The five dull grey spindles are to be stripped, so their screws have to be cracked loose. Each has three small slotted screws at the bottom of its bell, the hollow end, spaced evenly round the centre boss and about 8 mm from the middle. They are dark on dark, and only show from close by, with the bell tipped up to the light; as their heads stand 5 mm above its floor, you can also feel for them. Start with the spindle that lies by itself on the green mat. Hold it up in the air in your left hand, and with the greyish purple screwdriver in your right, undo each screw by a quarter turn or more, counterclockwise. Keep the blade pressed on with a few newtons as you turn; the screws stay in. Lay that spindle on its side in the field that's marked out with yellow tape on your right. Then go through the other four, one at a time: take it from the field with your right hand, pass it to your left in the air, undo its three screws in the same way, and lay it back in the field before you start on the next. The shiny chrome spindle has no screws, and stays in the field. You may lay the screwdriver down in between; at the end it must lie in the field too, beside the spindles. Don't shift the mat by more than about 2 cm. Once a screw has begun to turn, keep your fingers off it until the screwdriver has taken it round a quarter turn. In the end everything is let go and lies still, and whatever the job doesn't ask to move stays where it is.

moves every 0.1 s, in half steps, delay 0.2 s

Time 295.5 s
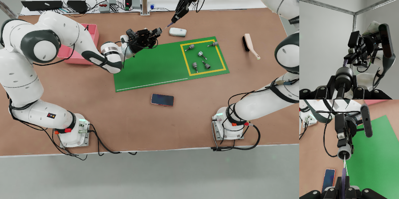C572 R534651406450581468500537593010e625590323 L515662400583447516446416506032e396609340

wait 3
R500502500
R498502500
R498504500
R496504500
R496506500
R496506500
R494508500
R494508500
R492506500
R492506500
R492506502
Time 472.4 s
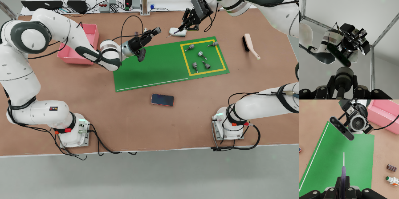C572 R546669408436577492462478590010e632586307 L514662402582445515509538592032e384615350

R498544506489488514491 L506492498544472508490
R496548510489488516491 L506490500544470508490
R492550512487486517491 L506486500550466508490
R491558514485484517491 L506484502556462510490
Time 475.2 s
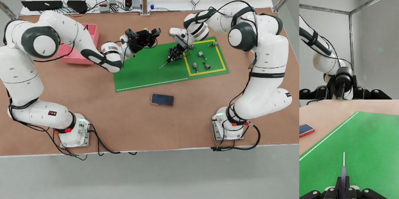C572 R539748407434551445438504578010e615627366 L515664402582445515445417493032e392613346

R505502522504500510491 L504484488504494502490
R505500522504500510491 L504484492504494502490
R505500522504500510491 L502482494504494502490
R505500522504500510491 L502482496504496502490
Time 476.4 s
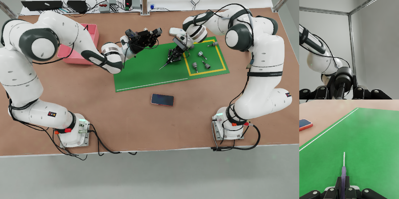C572 R539753407433550445438503578010e615631369 L516662399582446517447416489032e394610342

R505498514502500506491 L502506504
R504498508 L502504502
R502498504 L504504502
L504504502
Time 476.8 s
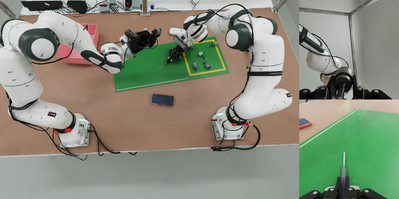C572 R539753409432549445438501578010e616633370 L515662400582446517447416489032e394610341

L504504502
L504504502
L504504502
L504502502
hold
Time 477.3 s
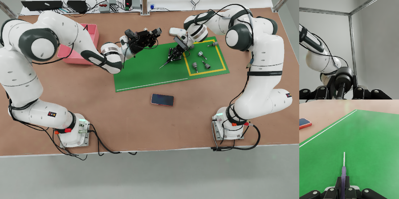C572 R540753410432549445438500578010e616633370 L515662400582446517447416489032e394610342

L504498502
L502496502
L502496504
L500498504
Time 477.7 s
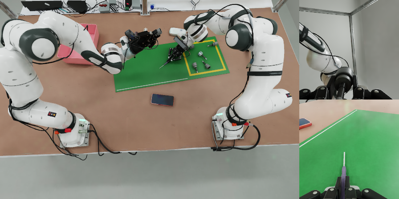C572 R540753410432549445438500578010e616633370 L515663399582446517447416490032e394610342

L500498504
hold
hold
R500498500500500500525
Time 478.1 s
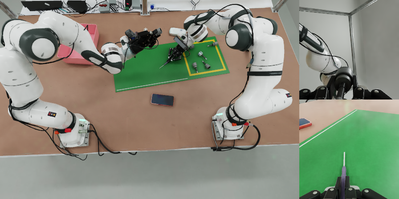C572 R540753410432549445438500578010e616633370 L516662400582446517447416489032e394610342

R500498500500500500525
R500498498500500500525
R500498498500500500513
R498498498
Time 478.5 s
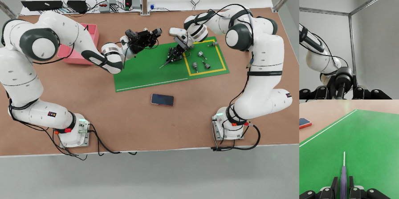C572 R540753410432549446438500578028e616633370 L516663400582446517447416490032e394610342

R498496498
R498496498
R498498498
R498498498
R498498498
R498498498
R510452506
R521406515
R523362515498508502526
R524334511498516502526
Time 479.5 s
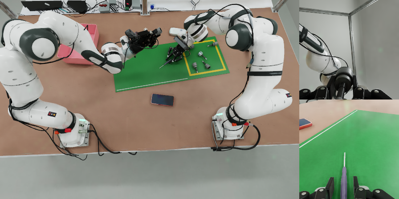C572 R540752410432548445437500578035e617631369 L516662400582445517446416489032e394610342

R514326491494526504524
R509328470492532506511
R504334456490534506500
R502340448490534506500
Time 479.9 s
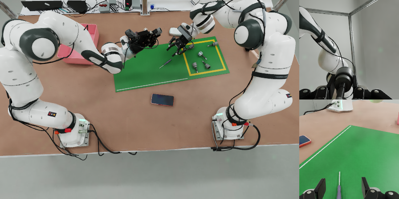C572 R540729414426545450442497582061e620620363 L516662400582445517446416489032e394610342

R502342448490536506500
R502344452490536506500
R502348454490538506500
R504350456490538504500
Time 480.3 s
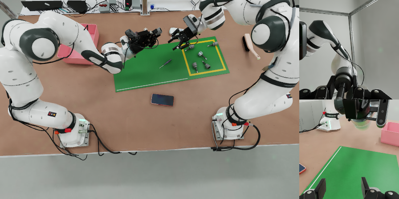C572 R538704411417538460455496589060e624604349 L516662400582445517446416489032e394610342

R494358458490540504500
R484364457492540504500
R468408459492530500500
R460450462494520496500
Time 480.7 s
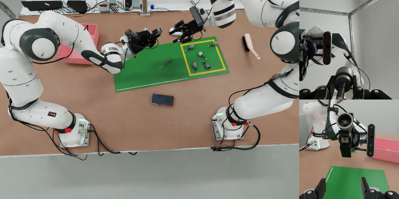C572 R534677406408529475473497596060e628592329 L516662400582446517447416489032e394610342

R457484470494512494500
R471506483494508494500
R474514491494506494500
R478514497494506496500
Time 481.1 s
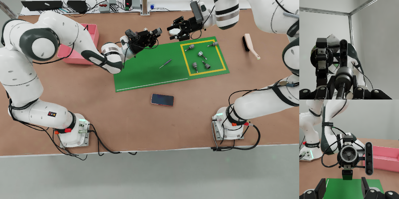C572 R528669401406529480479498598060e629588319 L516662400582446517447416489032e394610342

R476514499494506496500
R476514499494506496500
R476514501494506494500
R476514503496506494500
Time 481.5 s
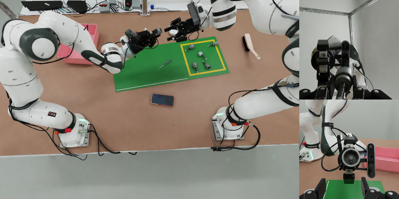C572 R525669400406529481479498598060e628588318 L516662400582446517447416489032e394610342

R476512503496506496500
R476512505496506496500
R482512507496506496500
R488512509496504496500
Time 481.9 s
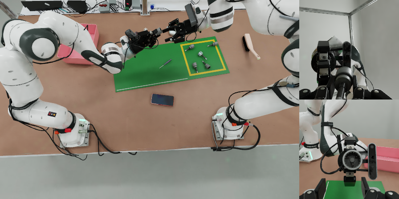C572 R522670399406529481479498598060e627588318 L516662400582446517447416489032e394610342

R492510510496504496500
R494508512496504496500
R494508512496504496500
R494506512496504496500
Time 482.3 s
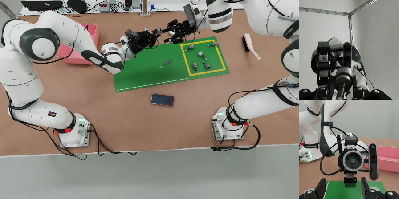C572 R521671398406529481480498598060e627589318 L516662400582446517447416489032e394610342

R494506510496504498500
R494504508
R496502504
hold
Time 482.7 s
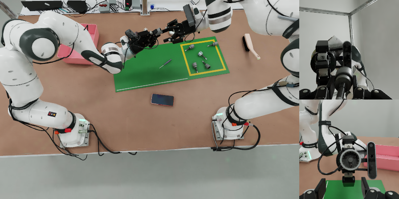C572 R520671399406531482481500598060e627589319 L516663400582446517447416490032e394610342

hold
hold
hold
hold
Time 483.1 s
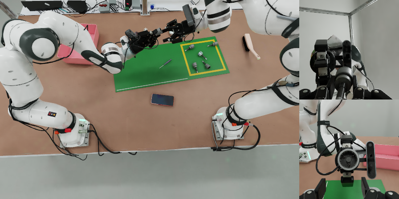C572 R520672400406530482481500598060e626589319 L516663400582446517447416490032e394610342

R506492502503500484516
R510484504505500466516
R514478501510498452515
R516466497512498446500
R520464493514498445500
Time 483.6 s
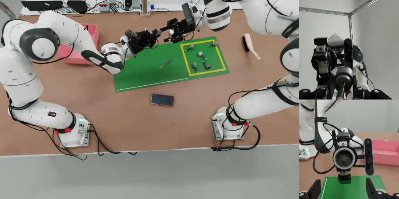C572 R520672401409538483482502598075e626589318 L516663400582446517447416490032e394610342

R524468493514498443500
R526474495514498443500
R524478499514498445500
R522482501512498444500
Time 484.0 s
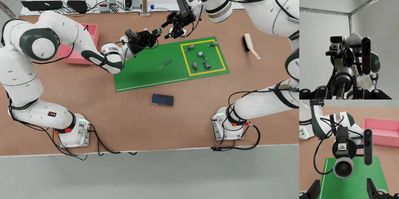C572 R521666402425565486482501598076e627587312 L516663400582446517447416490032e394610342

R522484503512498444500
R522484503510496444500
R520484503510496442500
R518486507508496442500
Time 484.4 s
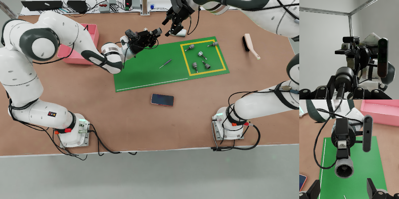C572 R523663402443582490483500599076e626587311 L516663400582446517447416490032e394610342

R515488513508496442500
R513492515506498442500
R513494519506498442500
R507502518504498454500
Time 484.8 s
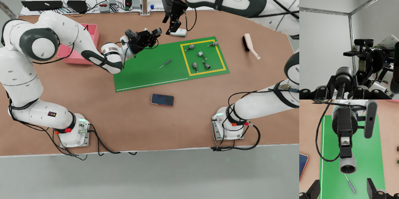C572 R524659401471596496482498598076e623588314 L516663400582446517447416490032e394610342

R501508518503498466500
R499514518501500476500
R503516514501500478500
R502518510501500482500
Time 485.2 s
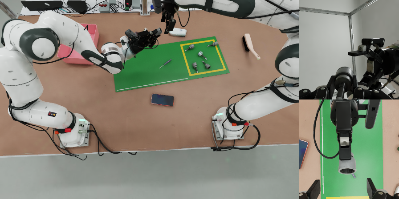C572 R522658401486599498481499598076e619591320 L516663400582446517447416490032e394610342

R498520506503498484500
R496520506503498486500
R498520506502498488500
R500518506502500490500
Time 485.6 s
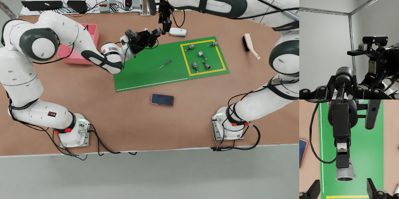C572 R519661401490600498481500598076e616592324 L516663400582446517447416490032e394610342

R508512510502500490500
R508512510502500490500
R505512512504498490500
R504514510504498490500
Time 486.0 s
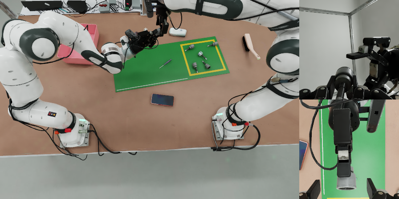C572 R517663400491600497481501598076e615593326 L516663400582446517447416490032e394610342

R504514510504498490500
R507512512504500490500
R509510514504500492500
R513508515504500492500
